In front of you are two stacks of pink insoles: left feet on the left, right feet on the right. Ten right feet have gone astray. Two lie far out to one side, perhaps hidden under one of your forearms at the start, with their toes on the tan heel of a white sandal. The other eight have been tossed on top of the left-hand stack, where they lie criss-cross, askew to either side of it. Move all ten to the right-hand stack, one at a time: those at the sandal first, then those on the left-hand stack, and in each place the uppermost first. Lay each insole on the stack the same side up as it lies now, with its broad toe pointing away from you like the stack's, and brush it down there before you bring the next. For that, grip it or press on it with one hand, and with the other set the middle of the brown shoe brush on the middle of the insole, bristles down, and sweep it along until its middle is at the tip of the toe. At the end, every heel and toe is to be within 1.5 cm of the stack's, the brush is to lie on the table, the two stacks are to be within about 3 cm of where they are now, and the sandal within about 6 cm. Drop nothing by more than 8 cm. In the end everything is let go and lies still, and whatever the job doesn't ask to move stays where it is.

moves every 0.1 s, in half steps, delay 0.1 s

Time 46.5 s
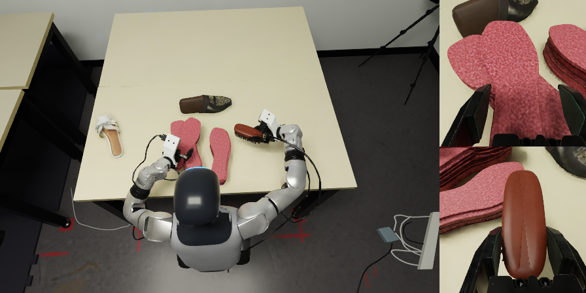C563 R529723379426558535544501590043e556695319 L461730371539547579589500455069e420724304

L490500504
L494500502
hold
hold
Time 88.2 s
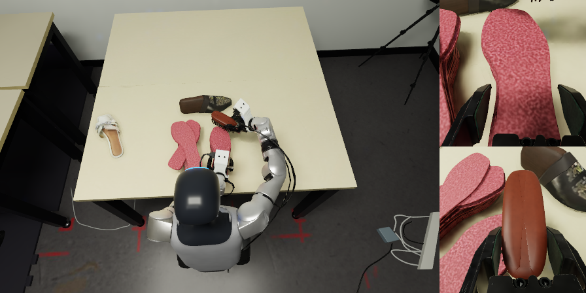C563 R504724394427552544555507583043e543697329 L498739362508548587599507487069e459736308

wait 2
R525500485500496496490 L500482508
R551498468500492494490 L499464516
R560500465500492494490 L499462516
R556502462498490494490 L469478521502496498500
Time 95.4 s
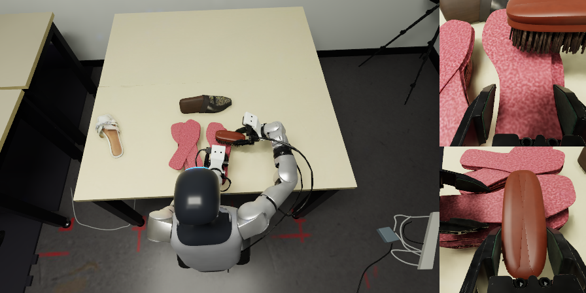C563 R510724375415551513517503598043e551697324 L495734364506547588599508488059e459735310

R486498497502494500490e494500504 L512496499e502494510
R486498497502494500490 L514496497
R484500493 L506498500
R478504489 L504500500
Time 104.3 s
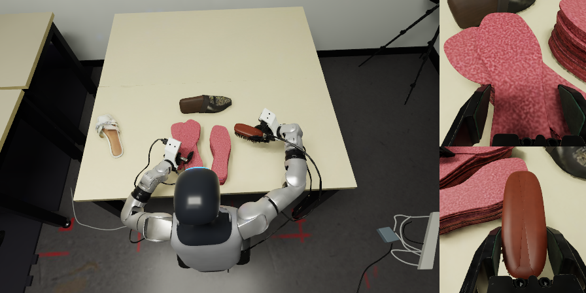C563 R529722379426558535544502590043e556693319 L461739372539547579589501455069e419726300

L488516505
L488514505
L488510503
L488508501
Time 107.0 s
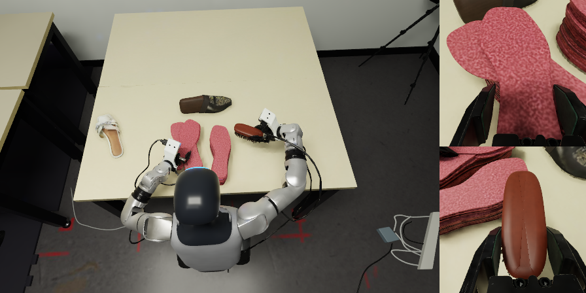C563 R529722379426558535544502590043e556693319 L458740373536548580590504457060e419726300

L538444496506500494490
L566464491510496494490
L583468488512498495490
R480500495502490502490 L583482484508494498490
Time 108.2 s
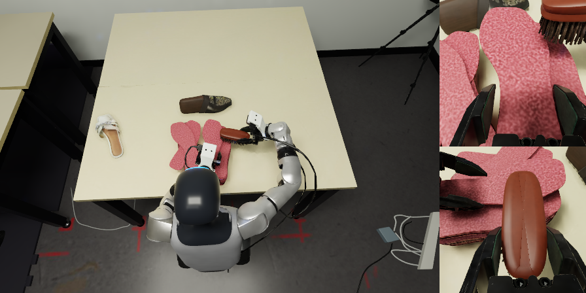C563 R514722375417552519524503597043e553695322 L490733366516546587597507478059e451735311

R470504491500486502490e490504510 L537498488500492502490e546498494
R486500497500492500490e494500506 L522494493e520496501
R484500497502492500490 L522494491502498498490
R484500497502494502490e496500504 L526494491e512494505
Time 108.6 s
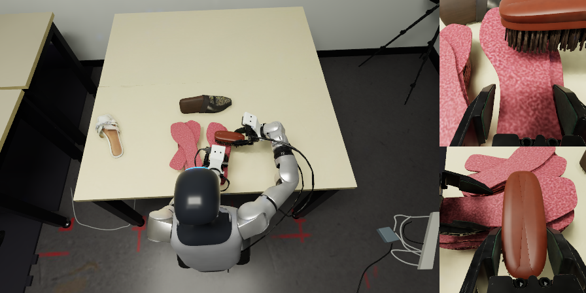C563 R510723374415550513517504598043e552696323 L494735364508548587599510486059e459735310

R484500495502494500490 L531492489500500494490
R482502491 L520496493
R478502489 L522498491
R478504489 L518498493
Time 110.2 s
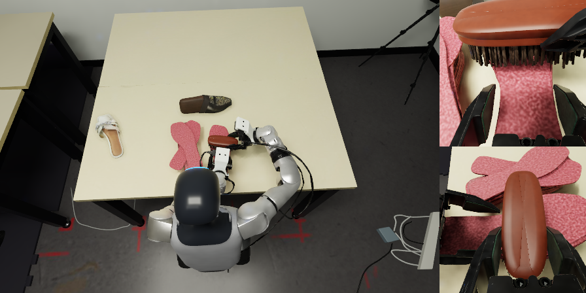C563 R503725370414550511514503599043e553697322 L498736362506549587599509488059e460735309

L502496500
hold
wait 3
R500498498 L500498500504504492490
R500498498500496502490 L500496500509506486490
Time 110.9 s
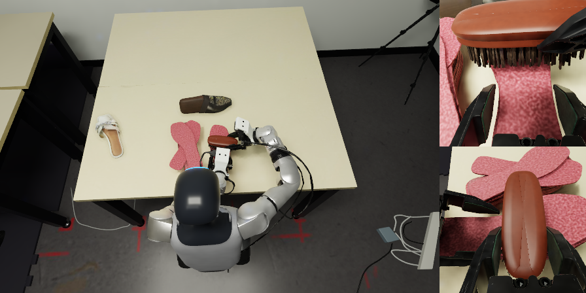C563 R503725370414550511514503599043e553697322 L498736362508548587599508487059e460735309

R498510498 L500502498509504488490
R498524500 L502510498504502494490e499512480
R500532500 L502512500e505510482
R500530498 L498512500
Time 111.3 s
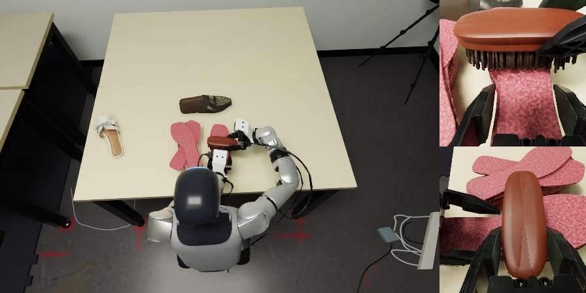C563 R502728370413549509512504599043e552699322 L499736362513543589599502485059e458737307

R500524500 L496510502
R500524500 L496510502
R499522514498510496490 L496508500
R499518526496520496490 L496508500
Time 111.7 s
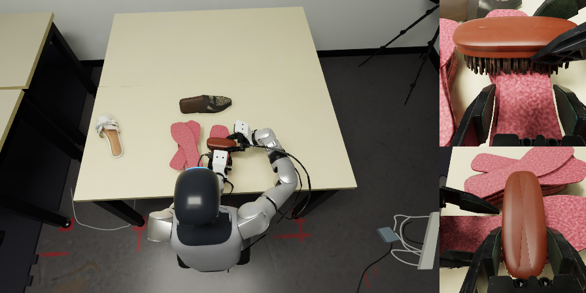C563 R502729371413547510512502599043e551700323 L498737362513543589599502485059e458737306

R494516550492532496490 L496506500
R491514570492540496490 L496506500
R490514584492542496490 L498506500
R494514586492542496490 L498506500
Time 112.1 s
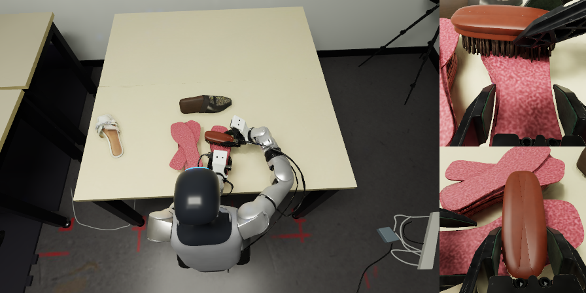C563 R499730379415548523528503596043e548701325 L498737362512543589599502485059e458737306

R503514558492530496490 L498506500
R505514556492530496490 L500504498
R499512564494534496490 L500504498
R497512568494536496490
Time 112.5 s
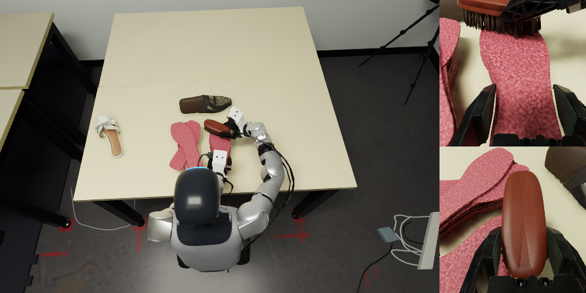C563 R496730393422549539548506588043e539701330 L498737362512543589599502485059e458737306

R503512558494534496490
R509512532494522496490
R511512515496512494490
R510484500496504494490
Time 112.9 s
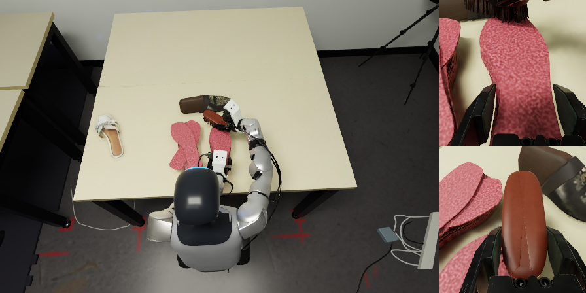C563 R495730400428549548559507581043e532699333 L498737362512543589599503485059e458737306

R510464496496502494490
R506456494
R492466496e508488498 Le498500502
R504478490502494500490 L500500500
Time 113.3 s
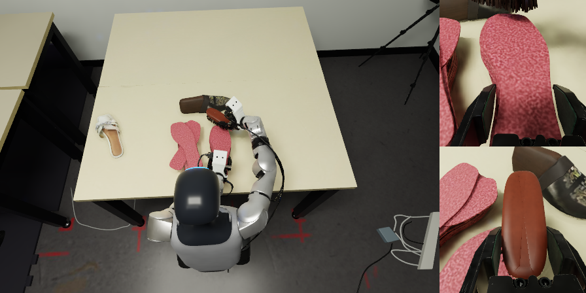C563 R498727400430552549561508579043e535697333 L498737362512543589599503485058e458737306

R515484485502492498490 L500498500
R521488481502492498490
R515490483500492498490 L500498500
R513490487500492500490 L500496500
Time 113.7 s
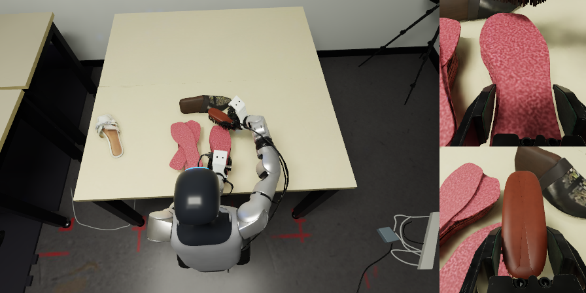C563 R501724398429552548559507580043e538697332 L498737362512543589599503485058e458737306

R504492492500494500490e506494498 Le500498504
R506494492 L500496502
R510494492502496498490 L500496502
R510490490502494500490 L500496502
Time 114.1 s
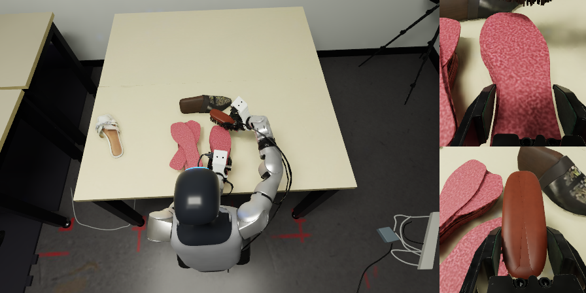C563 R503723396428552546557507582043e540696331 L498737362512544589599503485058e458737307

R509494488500494500490 L500494502
R506496492 L500494502
R502498494 L500496502
L500496500
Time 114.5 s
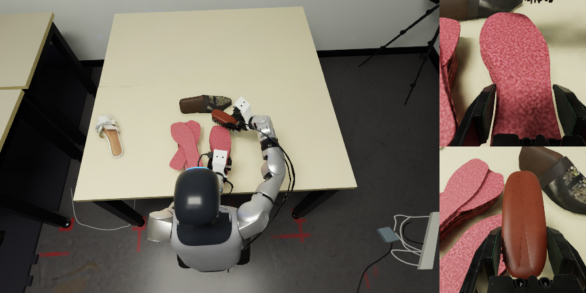C563 R505722395427552545556507583043e542696330 L498737362512544589599503485058e458737307

L500496500
L500496500
hold
hold
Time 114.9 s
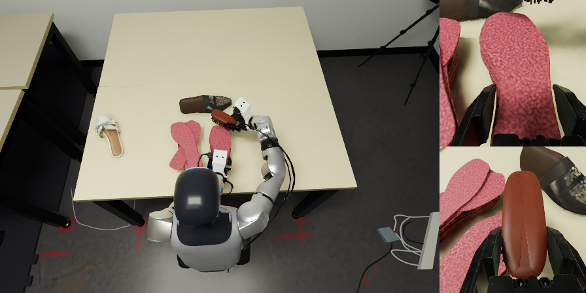C563 R504722395427552544555507583043e542696330 L498737362512544589599503485058e458737307

hold
hold
hold
L500498500500500500514
L500500500500500500512
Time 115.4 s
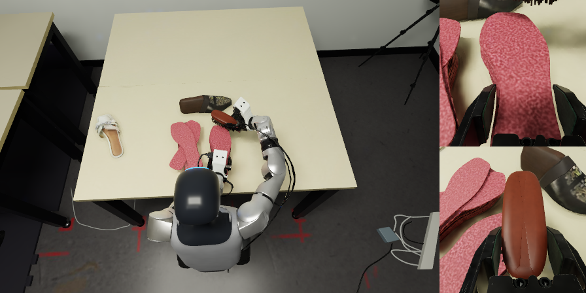C563 R504722395427552544555507583043e542696330 L498736362512544589599503485059e458737307

L500500500500500500509
hold
hold
hold
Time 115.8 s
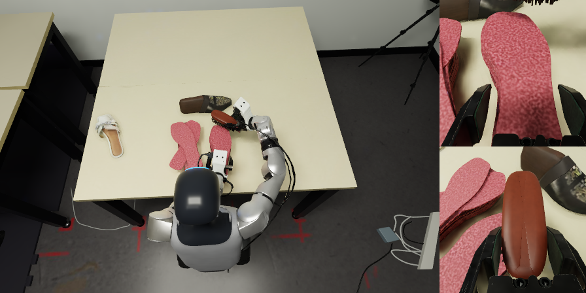C563 R504722395427552544555507583043e543696330 L498736362512544589599503485069e458737307

R525498485500496496490 L500482508
R551496468500492494490 L499464516
R558498465502490494490 L497462518
R550500462502488494490 L469478523500494500500
R548498462502488494490 L439494527502486498500
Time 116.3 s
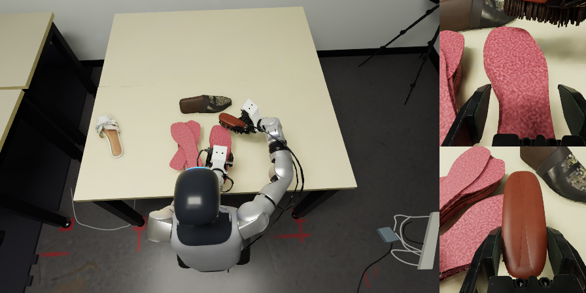C563 R513722390427554542552505585043e548695326 L498731364512543589599502486069e459735310

R556498462502490494490 L427494529506484496500
R558498459500488494490 L425496525506478494500e481512485
R564498457502488494490 L425498523504472494500e493512482
R558498463502490492490 L429498521504472498500
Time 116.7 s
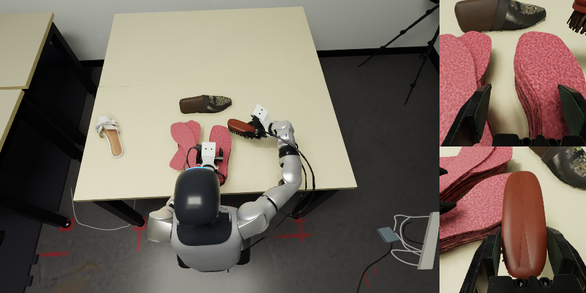C563 R523721383426557537547503588043e554694322 L486731368503542591600500496069e455736309

R533500479502494496490 L427504519502468500500
R512498493 L425512515500464498500
R506502500 L427524513498462498500
R504504500 L435530511496468498500e509510480
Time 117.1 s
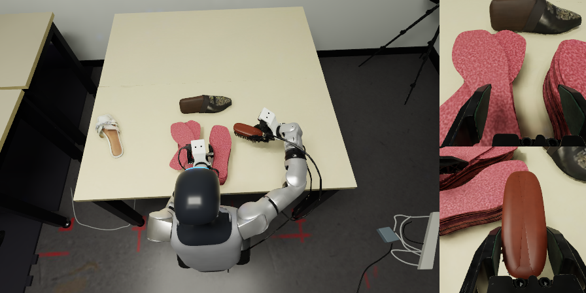C563 R528721379426558534543501590043e556693319 L474732371488541590599498514069e454737307

R504502502 L450528508494474500500e515510481
R504502500 L458522506496480500500
R504502502 L472514505498488504500
L486518501498494502500
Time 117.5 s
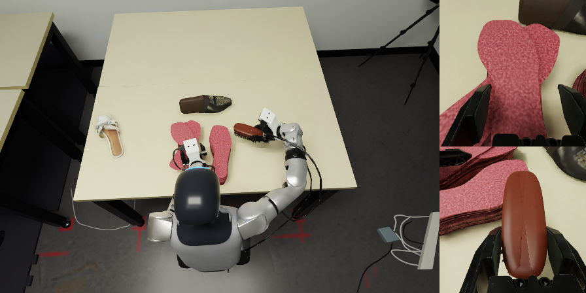C563 R528721379426558534543502590043e556693319 L466736372475544586596498529069e455739304

L496520500
L498522500
L500512500
L502512500e507504488
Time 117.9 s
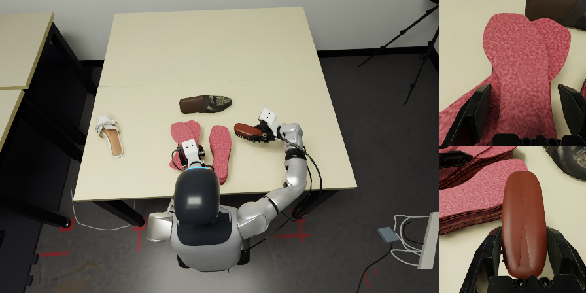C563 R529721379426558535543501590043e556693319 L464739372473545585595497531069e455739303

L502514500e505506488
L500518500
L498516502
L500510500
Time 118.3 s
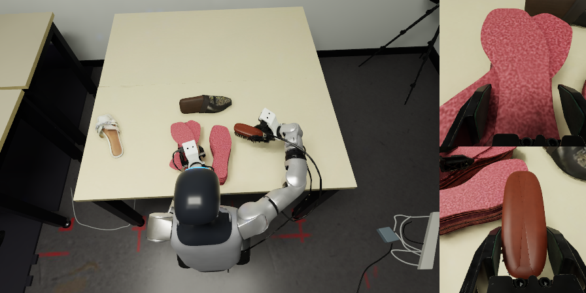C563 R529721379426558534543501590043e556693319 L464741373473545585595497531069e455740301

L502508498
L502506498
L502506498
L502506498
L502506498
L502504498
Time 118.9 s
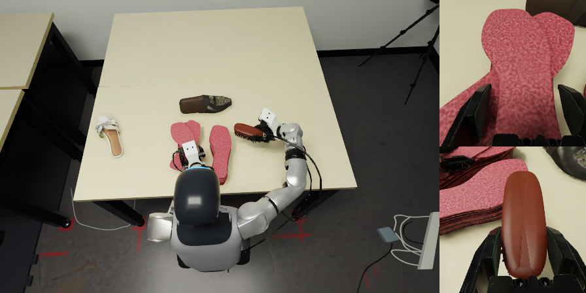C563 R529721379426558535543501590043e556693319 L464742373473544586595498532069e455740301

L502504498
hold
hold
hold
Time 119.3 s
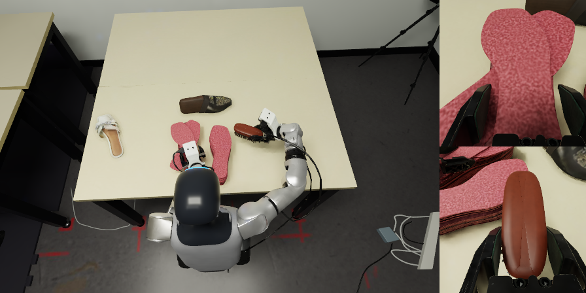C563 R529721379426558535543501590043e556693319 L464742373473544586595498531069e455740301

hold
L500500500
L500498500500502502500
hold
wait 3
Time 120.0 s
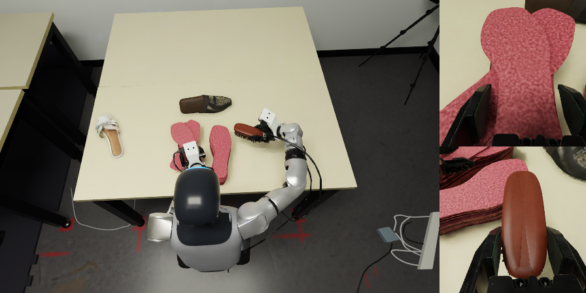C563 R529721379426558535543501590043e556693319 L465743372473544586595500530069e454740301

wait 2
L500494500
L500492500502498498500
L500494502
L500494502
L502496502
L502496502
L502496502
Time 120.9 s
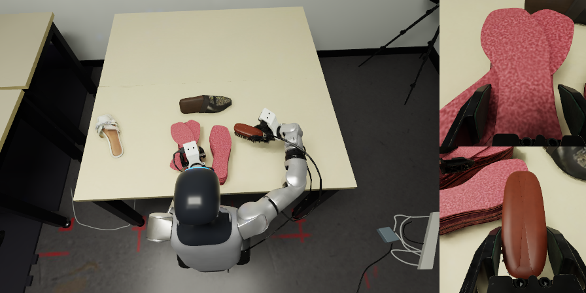C563 R529721379426558535543501590043e556693319 L465742372473544586595499530069e455740301

L502496502
hold
hold
hold
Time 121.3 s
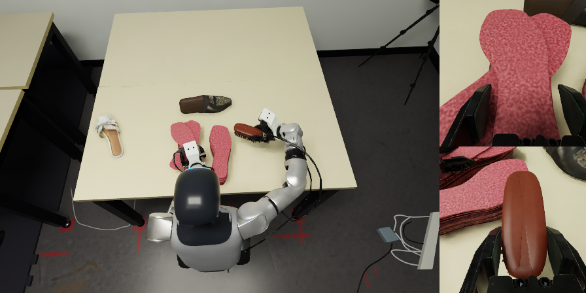C563 R529721379426558535543501590043e556693319 L465742373473544586595499530069e455740301

hold
L498500500500500500476
L500500500500500500476
L500500500500500500485
L498500500500500500486
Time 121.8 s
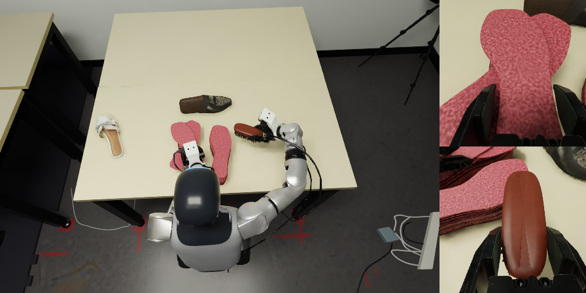C563 R529721379426558535543501590043e556693319 L465742373473543586595499530059e455740301

L498500500500500500486
L498500500500500500486
L500470500
Re500500500 L500470500e507492516
Re500500500 L500478498e499494514
Re500500500 Le488498507
L502468498
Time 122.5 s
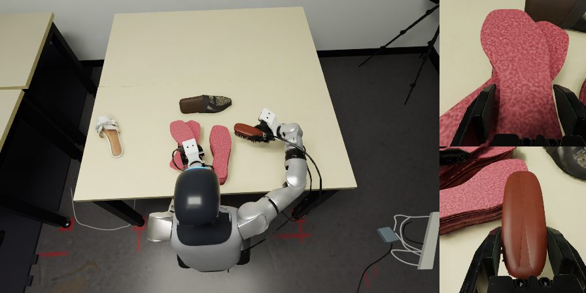C563 R529721379426558535543501590043e556693319 L464738373472544586595499531059e456739304

Re500498500 L506468500e509490520
L506468500
L518482499502514504490
R500494500 L542476498506532506490
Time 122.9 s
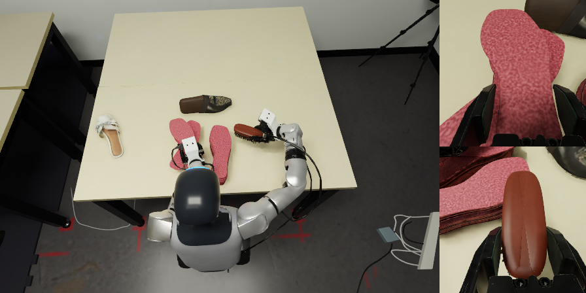C563 R529722379426558534543502590043e556693319 L465733373474543586595499530059e456738306

R472496493502488504490 L565478489506542508490
R445498486502476506490 L583476482504548508490
R449500486502478506490 L561484485502532506490
R472500491502488502490e496504504 L532494491502518504490e506498500
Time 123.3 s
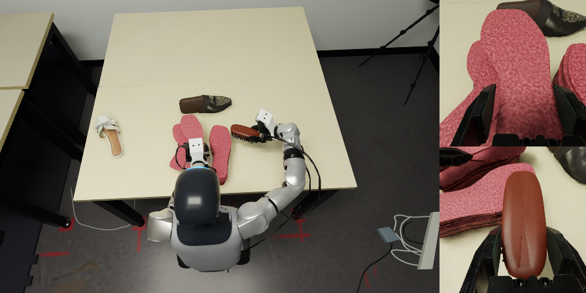C563 R524722378423556530537502593043e556693320 L474730371490540591600502510059e456737307

R492500496e500500500 L510500496500506502490e498500500
R476498491500488504490 L535502488498514504490
R478498493500490504490e494502506 L531502489498512504490e504498502
R462498488500482506490 L555506480496522506490
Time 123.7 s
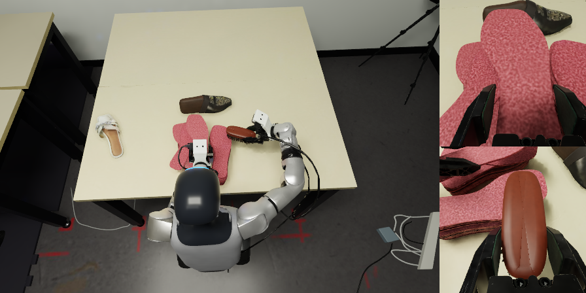C563 R520721377421555526532502595043e555694320 L479729370496540592600504502059e456737308

R474498491500488502490e494502506 L537506488498514504490e504498504
R468496491500486504490 L545506484496518506490
R482498493500492502490e496500504 L526504491498510504490e500496506
R488498495500494500490e498500504 L518504493498508502490e496496508
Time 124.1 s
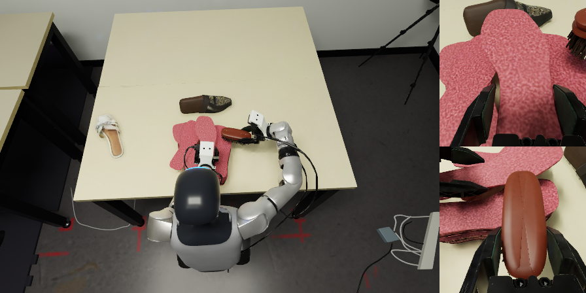C563 R516721376418553520525503597043e554695321 L485729368504541591600506493059e457736308

R496498498e500500500 L506504498e488496507
R480502493500490502490 L531508487496506504490
R480502493502492502490e494504506 L531508487496506504490e514496503
R484500495502494502490e496502504 L523508489496504502490e506496504
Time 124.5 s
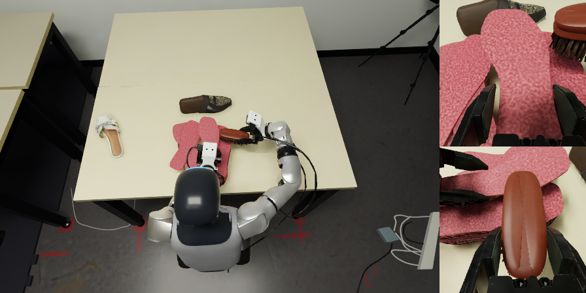C563 R514721375417553517522503597043e553695322 L488730367506542590599507490059e457736309

R482502493502492502490 L523510489496504504490
R482504493498492502490e494504506 L525508489496506504490e506496504
R486502495500494502490e494502506 L518506493496504502490e502496506
R484502495500492502490 L520506491496504504490
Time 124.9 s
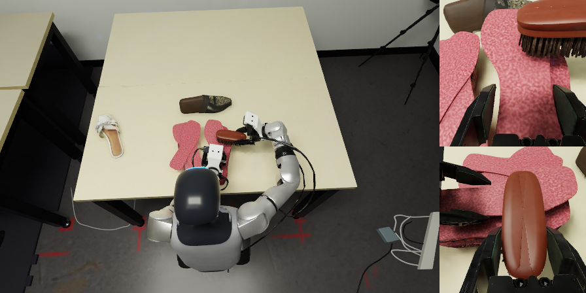C563 R511721374416551515518502598043e552696323 L492731365508544589599509487059e459735310

R486502495500494502490e494502506 L518506491e504496506
R482502495500492504490 L529510487496506504490
R482502493500492502490 L525510489496506504490
R476504489500492502490 L521512489
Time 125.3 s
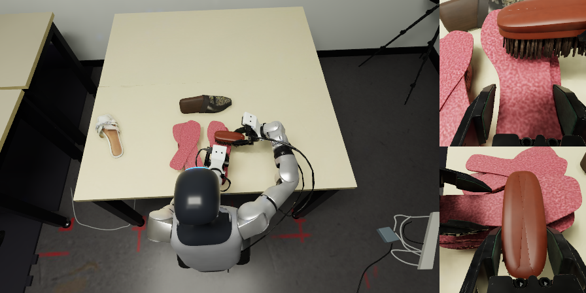C563 R509722374414550511515503599043e552696323 L497732363510546588598510483059e460734311

R484502491e500500500 L510506494e502498502
R482504489 L504506498
R486508489 L502508498
R483508487 L502508498498498500490
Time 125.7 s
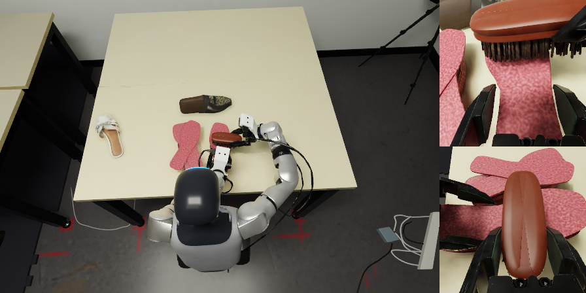C563 R507722372414550510513502599043e551696323 L498733362510547588598511483059e460734311

R485510487 L502510498
R484510489 L502510498
R486508489 L500510500
R488506491 L498508500
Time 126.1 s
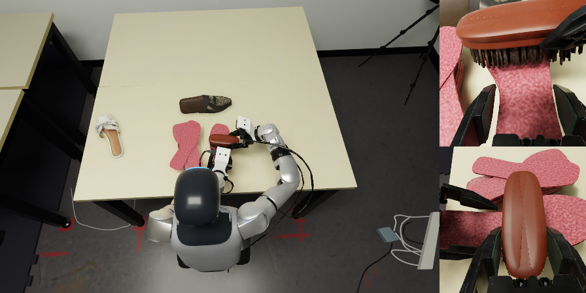C563 R504724371414550510513502599043e552697323 L498734362510547588598511483059e460734310

R494506494 L498506500
R498504496 L498504500
R500504496
R498502496
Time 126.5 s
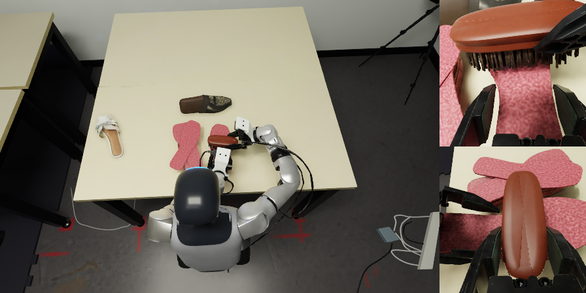C563 R503724370414550510512502599043e553697322 L498734362510547588598511483059e460735310

R498504496
R500502498
hold
hold
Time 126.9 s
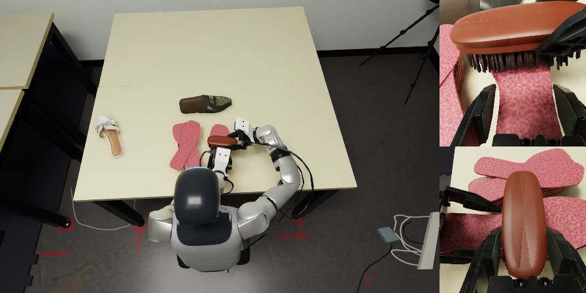C563 R503724370414550509512503599043e553697322 L498735362510548587598511483059e460735310

hold
R500510500 L500504500
R498520500500502500490 L500506500500500498490
R496526500 L500508502
R494526500 L498506502
R494524500
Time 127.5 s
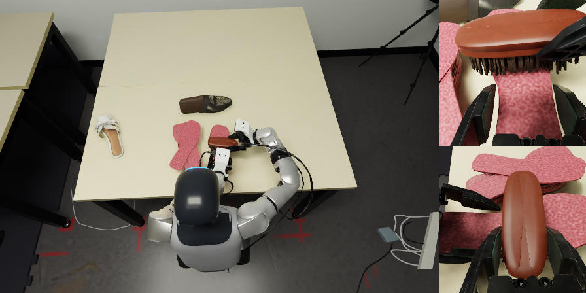C563 R503727370414550510514504599043e553698322 L498736362510547587598510483059e459735310

R496522500
R495518514498510498490
R495516528496520498490
R492514552494532498490
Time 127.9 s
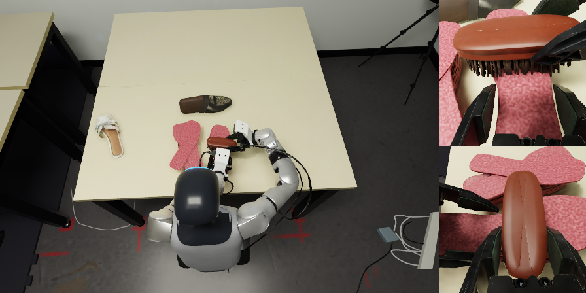C563 R501729372413548514517502599043e551700323 L498736362510547587598509484059e459735310

R491512572494536496490
R488512584494540496490
R490512586492540496490
R497512558494528496490
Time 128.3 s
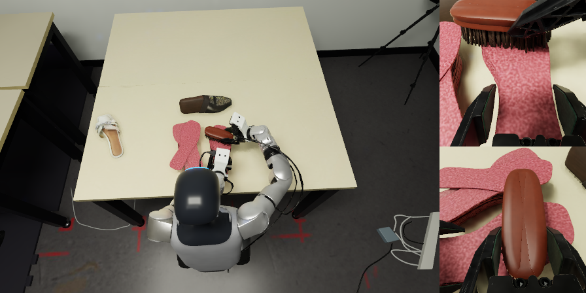C563 R498729384418549530537505593043e546700327 L498736362510547588598510483058e459735310

R499512558494530496490
R497512564496532496490
R493512568494534496490
R497512556494532496490
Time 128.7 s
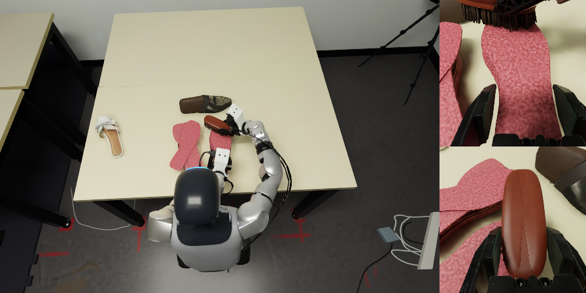C563 R496729395424549543553507584043e538700331 L498736362510547588598510483058e459735310

R505510532496520494490
R507510514498510494490
R504484500498502494490
R504462498
